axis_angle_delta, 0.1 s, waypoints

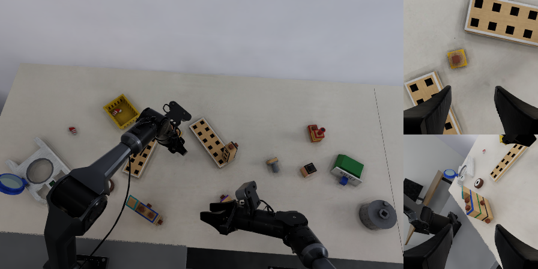R 179 -57 176, 16 91 -38, 50 -41 -76, 55. L 415 79 88, 20 -11 -97, -66 -75 -5, 54. Camera 71 -36 966, 39 2 -92, 6 -100 0

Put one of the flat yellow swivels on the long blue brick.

right position: 0.1 0.1 0.1; rotation: 0.01 -0.36 0.93 0.6; gripper: 5.6
left position: 3.9 0.6 -2.5; rotation: -0.27 -0.02 0.96 15.1; gripper: 5.5
